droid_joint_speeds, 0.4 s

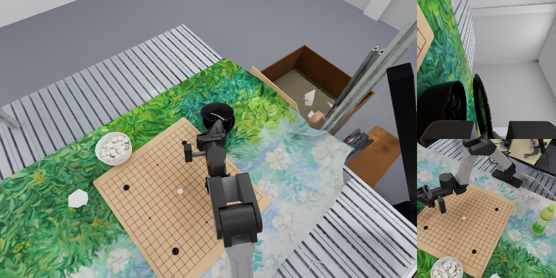R joints -29 134 62 72 0 -87, 488 -316 105, 88 -48 -1, -1 -4 100, 6. Camera 150 -2 805, 39 -30 -87, -61 -79 0

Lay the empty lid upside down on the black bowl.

[-0.01, 0.01, 0.01, 0.00, -0.01, -0.01, 1.00]
